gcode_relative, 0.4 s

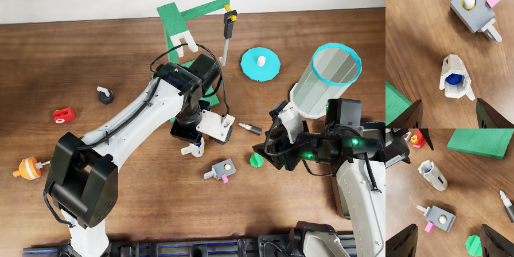R 237 -163 176, 36 67 -65, 70 -65 -29, 54. L 283 -6 130, -6 -16 -99, -93 36 0, 47. Camera -1 5 890, 36 0 -93, -4 -100 -1

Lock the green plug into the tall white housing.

T1 G91 G1 X-1.1 Y-0.4 Z-5.7 A-5.6 B9.3 C-4.2 S54.3
T2 G91 G1 X-10.8 Y37.9 Z18.7 A1.6 B-1.0 C5.4 S48.3
